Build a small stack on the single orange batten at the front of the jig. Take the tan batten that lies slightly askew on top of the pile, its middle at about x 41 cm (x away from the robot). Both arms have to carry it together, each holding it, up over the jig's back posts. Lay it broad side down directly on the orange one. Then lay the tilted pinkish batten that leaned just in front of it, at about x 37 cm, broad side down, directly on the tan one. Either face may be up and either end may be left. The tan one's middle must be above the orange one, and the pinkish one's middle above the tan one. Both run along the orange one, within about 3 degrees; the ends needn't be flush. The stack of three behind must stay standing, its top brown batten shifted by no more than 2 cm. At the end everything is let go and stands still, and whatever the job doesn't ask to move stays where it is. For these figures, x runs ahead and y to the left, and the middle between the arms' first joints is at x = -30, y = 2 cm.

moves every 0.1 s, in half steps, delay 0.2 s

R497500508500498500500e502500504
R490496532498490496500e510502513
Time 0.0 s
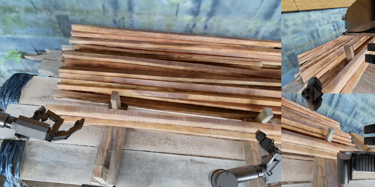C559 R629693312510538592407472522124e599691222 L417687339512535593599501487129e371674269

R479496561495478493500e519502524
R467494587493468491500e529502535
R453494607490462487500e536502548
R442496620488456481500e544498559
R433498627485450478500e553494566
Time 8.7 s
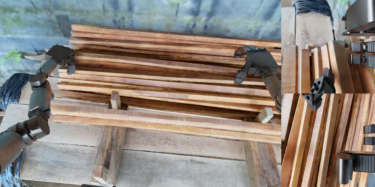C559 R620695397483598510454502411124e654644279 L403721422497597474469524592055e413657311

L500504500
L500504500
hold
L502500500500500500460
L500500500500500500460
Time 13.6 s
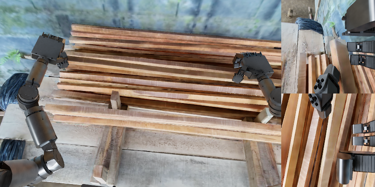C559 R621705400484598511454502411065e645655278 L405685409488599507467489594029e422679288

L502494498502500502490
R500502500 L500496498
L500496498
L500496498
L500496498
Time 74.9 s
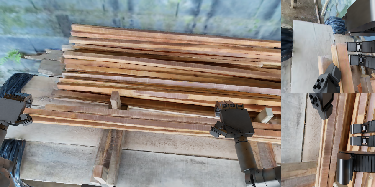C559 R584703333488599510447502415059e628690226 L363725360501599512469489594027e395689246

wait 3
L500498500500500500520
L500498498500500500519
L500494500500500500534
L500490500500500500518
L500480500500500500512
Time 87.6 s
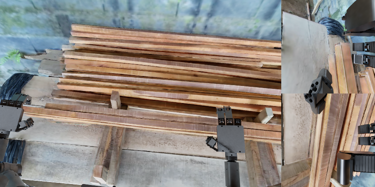C559 R587714333506589546447542426101e622690214 L363722359504594534469469590066e400690253

R500478498 L500474498
R500478500 L500474500
R500486500 L500482500
R498488498 L498482498
R498484498 L500476498
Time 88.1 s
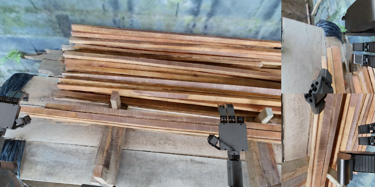C559 R587709333505589546447542426101e622690212 L363716359504594534469469590066e400690250

R500482500 L500474500
R500482500 L500474500
R500484500 L500474498
R500484500 L498474498
R500490500 L498486498
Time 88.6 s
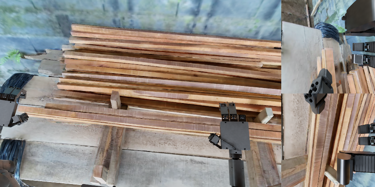C559 R587704333506589546447542426101e622690211 L363708359505594534469469590067e400690248

hold
hold
hold
hold
hold
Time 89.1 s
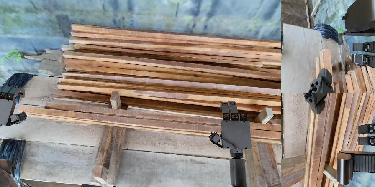C559 R587703333505589546447542426101e622690211 L363707359504594534469469590067e400690247

hold
hold
hold
hold
hold
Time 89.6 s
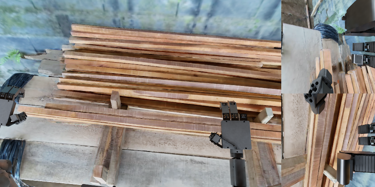C559 R587703333505589546447542426101e622690211 L363707359504594534469469590067e400690247

hold
hold
hold
hold
hold
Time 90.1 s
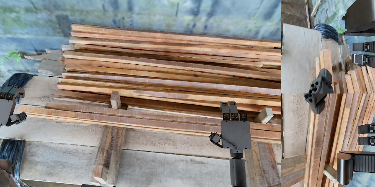C559 R587703333505589546447542426101e622690211 L363707359504594534469469590067e400690247

done
